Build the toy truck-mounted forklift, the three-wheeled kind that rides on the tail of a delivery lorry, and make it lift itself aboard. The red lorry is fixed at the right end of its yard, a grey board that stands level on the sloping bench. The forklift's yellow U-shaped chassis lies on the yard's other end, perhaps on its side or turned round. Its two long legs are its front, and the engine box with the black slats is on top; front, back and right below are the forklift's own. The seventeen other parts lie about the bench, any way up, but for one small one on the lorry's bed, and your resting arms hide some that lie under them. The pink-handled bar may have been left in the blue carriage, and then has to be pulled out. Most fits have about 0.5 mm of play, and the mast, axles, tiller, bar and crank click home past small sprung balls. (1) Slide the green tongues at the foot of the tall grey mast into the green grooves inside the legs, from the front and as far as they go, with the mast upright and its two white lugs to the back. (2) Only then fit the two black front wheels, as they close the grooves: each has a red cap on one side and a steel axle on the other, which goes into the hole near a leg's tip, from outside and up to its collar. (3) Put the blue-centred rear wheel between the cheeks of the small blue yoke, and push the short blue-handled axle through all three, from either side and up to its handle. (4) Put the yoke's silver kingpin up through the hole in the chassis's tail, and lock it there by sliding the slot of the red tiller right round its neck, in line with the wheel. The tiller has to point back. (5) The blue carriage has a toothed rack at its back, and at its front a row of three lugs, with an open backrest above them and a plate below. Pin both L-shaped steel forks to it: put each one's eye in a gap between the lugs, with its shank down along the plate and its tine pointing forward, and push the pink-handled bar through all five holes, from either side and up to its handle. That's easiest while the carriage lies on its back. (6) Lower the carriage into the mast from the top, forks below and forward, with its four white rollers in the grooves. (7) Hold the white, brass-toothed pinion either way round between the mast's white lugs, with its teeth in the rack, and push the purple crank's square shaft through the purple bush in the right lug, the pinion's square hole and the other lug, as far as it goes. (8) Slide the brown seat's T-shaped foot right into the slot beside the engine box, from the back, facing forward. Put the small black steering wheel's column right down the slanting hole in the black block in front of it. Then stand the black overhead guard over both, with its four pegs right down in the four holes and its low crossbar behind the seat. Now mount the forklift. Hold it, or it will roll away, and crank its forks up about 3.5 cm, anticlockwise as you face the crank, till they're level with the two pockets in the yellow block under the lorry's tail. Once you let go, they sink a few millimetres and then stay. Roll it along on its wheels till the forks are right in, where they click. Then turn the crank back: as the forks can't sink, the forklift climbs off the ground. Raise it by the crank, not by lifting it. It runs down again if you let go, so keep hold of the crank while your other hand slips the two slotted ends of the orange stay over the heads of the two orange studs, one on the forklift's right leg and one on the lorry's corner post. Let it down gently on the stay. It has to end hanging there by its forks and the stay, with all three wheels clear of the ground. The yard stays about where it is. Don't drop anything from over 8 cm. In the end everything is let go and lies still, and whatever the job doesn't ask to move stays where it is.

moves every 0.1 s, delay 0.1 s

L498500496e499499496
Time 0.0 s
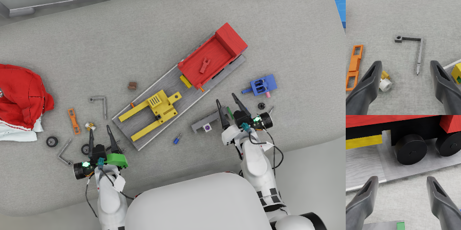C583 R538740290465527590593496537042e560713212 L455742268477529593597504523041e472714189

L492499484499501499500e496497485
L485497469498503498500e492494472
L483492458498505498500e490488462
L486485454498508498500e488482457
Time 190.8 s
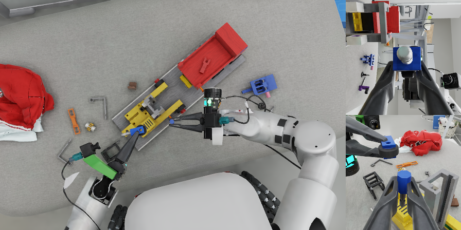C583 R501715271400505501501498600009e575686256 L481718265552501586502400500019e444704191

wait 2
L504504502e503503502
L514514506499498499490e511509509
L527522510500497499490e519514517
L537523510e523514521
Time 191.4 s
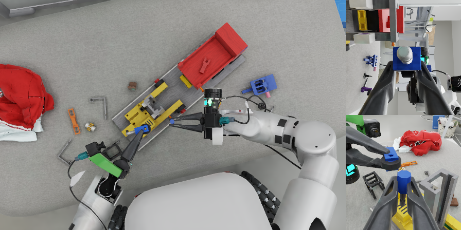C583 R502715271400505501501498600009e575686256 L485723266550502587502400501019e447706193

L538518507501502500490e522511521
L528509504e515506514
L512502503e506502507
L503499502
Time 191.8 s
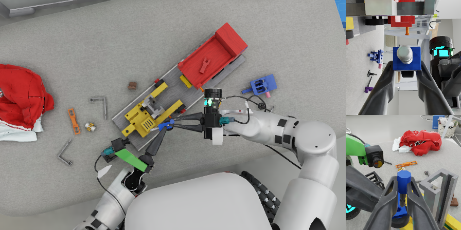C583 R502715271400505501501498600009e575686256 L497729268551501586502400500019e454710200

hold
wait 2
L503498502e501500502
L507496504e503501504
L508496504e504501505
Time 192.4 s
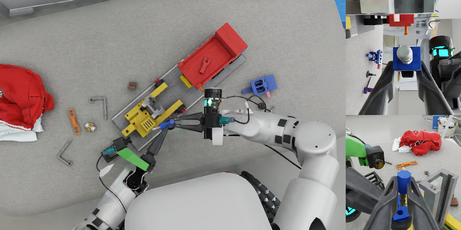C583 R502715271400505501501498600009e575686256 L499729269551501586502400500019e455710200

L505497502e502501503
L502499501
hold
hold
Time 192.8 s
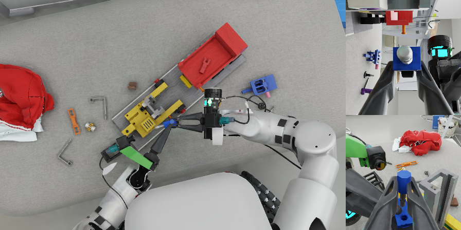C583 R502715271400505501501498600009e575686256 L500728270551501586502400500019e455710201

hold
R500501500502499500492
R501502500504499500492
R502503500505499500492
R501503500503499500492
R500504500
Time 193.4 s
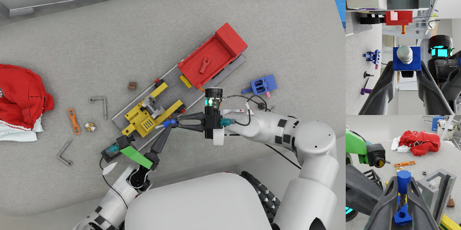C583 R502716271400505501500493600009e575687256 L500728270551501586502400500019e455710202

R500504499
R500504499
R500504499
R500503499
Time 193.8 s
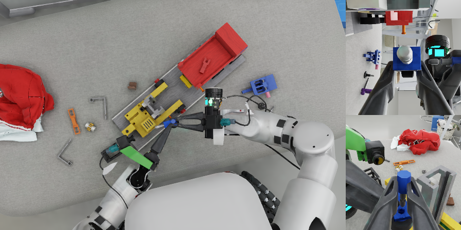C583 R502717271400505501500493600009e575687255 L500728270551501586502400500019e455710202

R500502499
hold
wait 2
R499502500
R500502500
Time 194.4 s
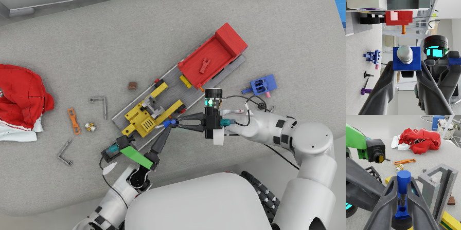C583 R502718271400505500500493600009e574687255 L500728270551501586502400500019e455710202

R500503500
R500504500
R500504500
R500504500
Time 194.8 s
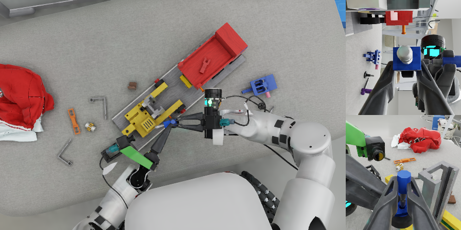C583 R502719271400505500500493600009e574688255 L500728270551501586502400500019e455710202

R500504500
R500505500
R501505500
R501504500
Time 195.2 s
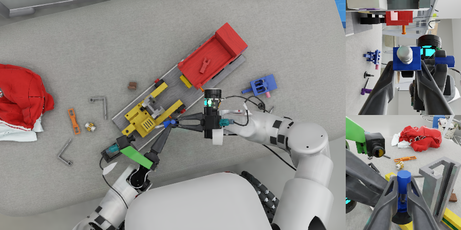C583 R502720271400504500500493600009e573689255 L500728270551501586502400500019e455710202

R500503500
R500503500
R500503500
R500503500
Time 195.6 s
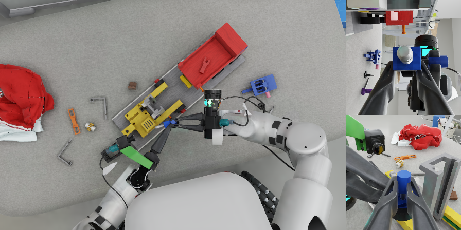C583 R502722271400504500500493600009e572690255 L500728270551501586502400500019e455710202

R500503500
R500503500
R500503500
R500502500
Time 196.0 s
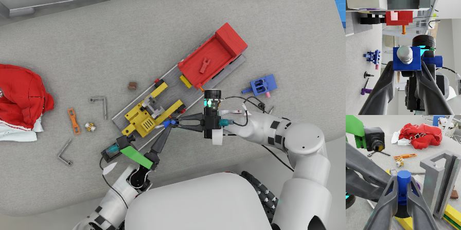C583 R502723271400504500500493600009e572690255 L500728270551501586502400500019e455710202

R501502500
R501503500
R500503500
R500503500
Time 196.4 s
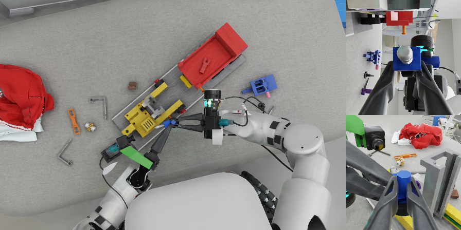C583 R502723271400504500500493600009e571691255 L500728270551501586502400500019e455710202

R501503500
R501502500
R501501500
R501500500
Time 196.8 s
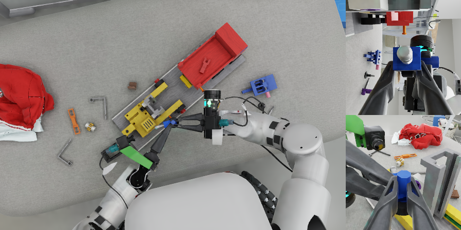C583 R502723271400504500500493600009e571691255 L500728270551501586502400500019e455710202

hold
hold
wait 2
R499502500499501500492
R498503500
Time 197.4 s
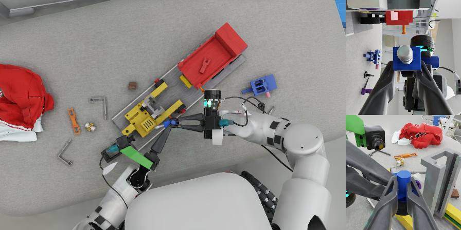C583 R502723271400504500500493600009e571691255 L500728270551501586502400500019e455710202

R499503501
R500502501
R501502501
R502501502
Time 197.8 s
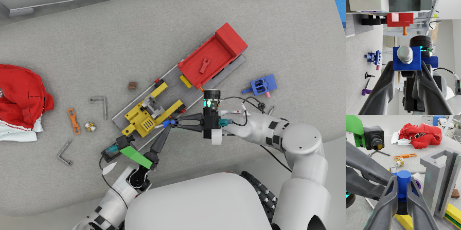C583 R502724272400504501500494600009e571691254 L500728270551501586503400500019e455710202

R503501501
R503501500
R502502500
R501502499
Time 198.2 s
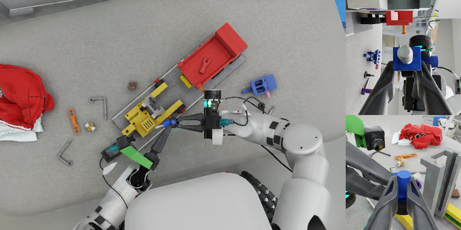C583 R502723271400503500500494600009e571691254 L500728270551501586502400500019e455710202

R500502499
R500502499
R499502499
R498502500
R499503500
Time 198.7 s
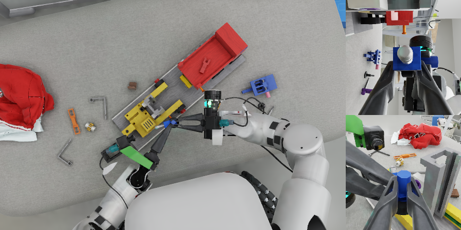C583 R502724271400504501501493600009e571691254 L500728270551501586502400500019e455710202

R501503500
R501503500
R501503500
R501502500
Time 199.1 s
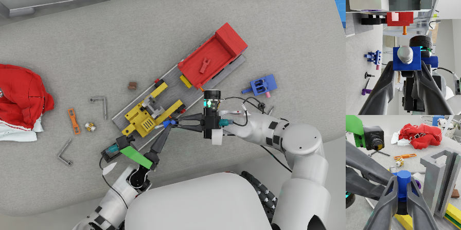C583 R502724272400503501501494600009e571691254 L500728270551501586502400500019e455710202

R501501500
hold
hold
hold
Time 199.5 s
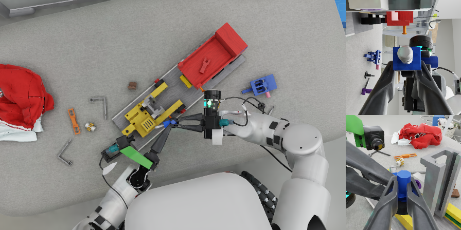C583 R502724271400503501501494600009e571691254 L500728270551501586502400500019e455710202

hold
R500500500500500500533
R500500500500500500533
R503497500500500500524 L499502500
R505495500500500500505 L498503500
R508489501 L498502500
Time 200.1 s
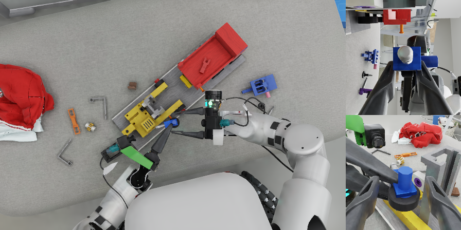C583 R504723271400504501500494600040e573690254 L501728270551500586502400499019e455710202

R511484501 L499502500
R507489501
R502495501
R500498500
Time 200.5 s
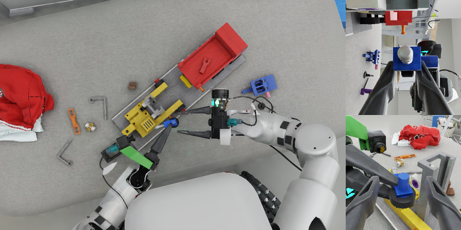C583 R506720271400505501500494600040e576688254 L500728270551501586502400500019e455710201

R499498501
R499498501
R499498500
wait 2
L494500491e493498493
L484500475e482493480
L482500471e480491477
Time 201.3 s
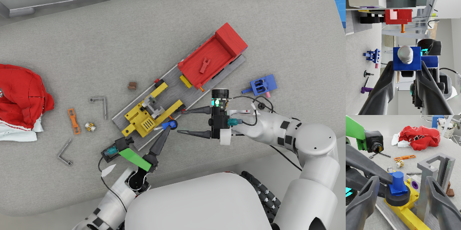C583 R506719271400504501501494600040e576687254 L498728267551500586502400499019e454710200

L491501484e490495488
L499500496
hold
hold
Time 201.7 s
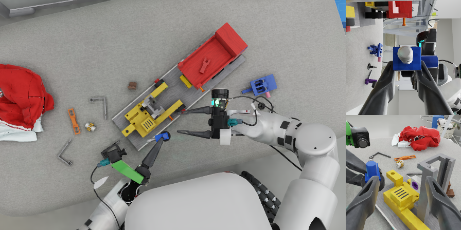C583 R506719271400504501500494600040e576687254 L495728261551501586502400500019e449708195

hold
L502499499502503502490e498499501
L506496499505509507490e494497506
L509492499510517515490e489493512
L511492496514524522490e484489517
L509496493517528529490e481485520
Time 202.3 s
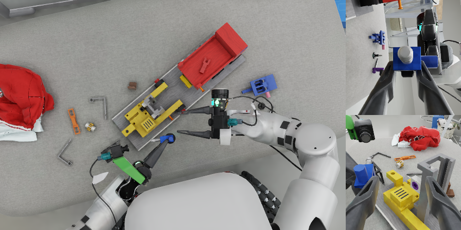C583 R506719271400504501500494600040e576687254 L499726260566502575517402488019e446706198

L502502492518530535490e479481522
L491509492517529539490e479477521
L479514495516527543490e479473519
L467516499514524545490e481471516
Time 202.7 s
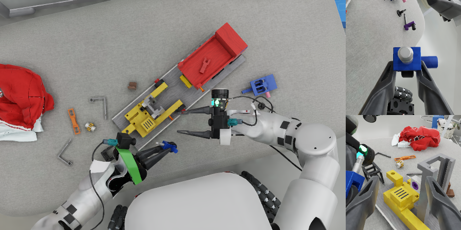C583 R506719271400504501500494600040e576687254 L498729256585530543550429450019e438697207

L456514505513519545490e483471512
L449510509512514542490e485472508
L449505511510509538490e488474505
L454500511509505532490e491478502
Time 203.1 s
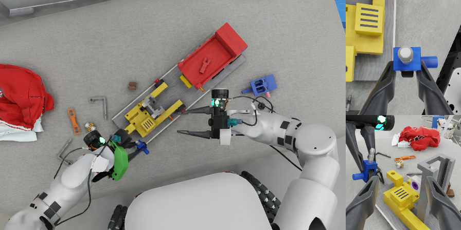C583 R506719271400504501500494600040e576687254 L479735257561573532564479426019e431686211

L464497510507503523490e493484500
L477497506503502514490e496491500
L491498503501500505490e498496500
L498499501
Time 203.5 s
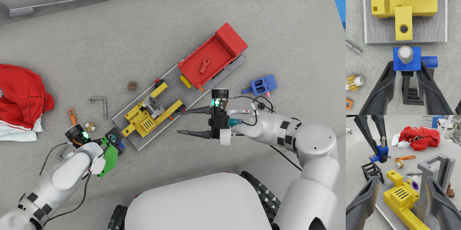C583 R506719271400504501500494600040e576687254 L467735260539585536563504422019e429680212

hold
hold
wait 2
R500501498500501499500e502501498
R500504492501503497500e506504494
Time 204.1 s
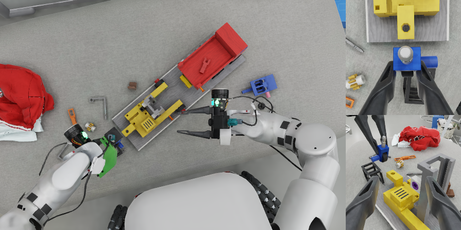C583 R506719271400504501501494600040e577688254 L466734260539585536563504423019e429680212

R501508486503506494500e511507488
R502507483504510493500e515509483
R504503484503513493500e517508480
R507499487503514492500e518506480
